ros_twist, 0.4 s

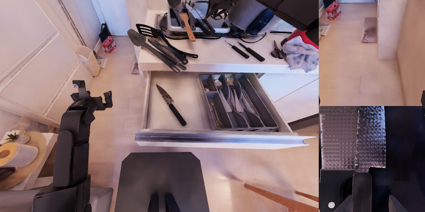R 811 -224 92, 50 6 -87, 13 -99 0, 35. L 513 300 -104, 93 2 -37, 1 -100 -1, 99. Base. Camera 217 25 282, 50 -2 -86, -1 -100 1

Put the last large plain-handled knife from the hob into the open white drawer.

right_twist: {linear: {x: 0.008, y: -0.009, z: -0.002}, angular: {x: 0.00, y: -0.04, z: -0.07}}
right_gripper: {position: 0.036}
left_twist: {linear: {x: 0.000, y: 0.000, z: 0.000}, angular: {x: 0.00, y: 0.00, z: 0.00}}
left_gripper: {position: 0.099}
cmd_vel: {linear: {x: 0.000, y: 0.000}, angular: {z: 0.000}}
